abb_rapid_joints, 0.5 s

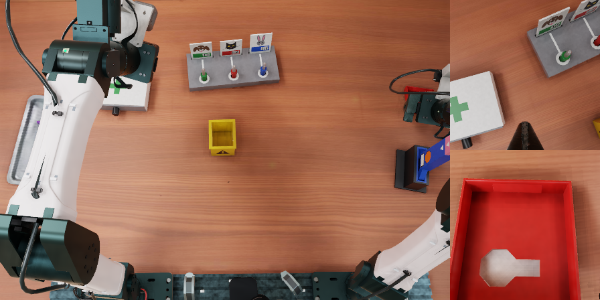R joints -30 115 73 -23 -9 -18, 407 -453 35, 44 -7 -89, -17 -99 -1, 95. L joints -6 97 95 -53 7 11, 433 189 245, 55 -18 -82, -32 -95 0, 0. Camera 22 29 897, 32 1 -95, -1 -100 -1
T_ROB_R: MoveAbsJ [-29.7,114.7,73.0,-23.3,-9.0,-18.3], vmax, fine, tool0;
T_ROB_R: g_MoveTo 94.6;
T_ROB_L: MoveAbsJ [-6.4,97.4,94.5,-52.8,6.7,11.0], vmax, fine, tool0;
T_ROB_L: g_MoveTo 0.0;

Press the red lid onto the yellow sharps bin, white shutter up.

T_ROB_R: MoveAbsJ [-28.9,115.7,73.6,-22.5,-8.8,-17.7], vmax, fine, tool0;
T_ROB_R: g_MoveTo 95.2;
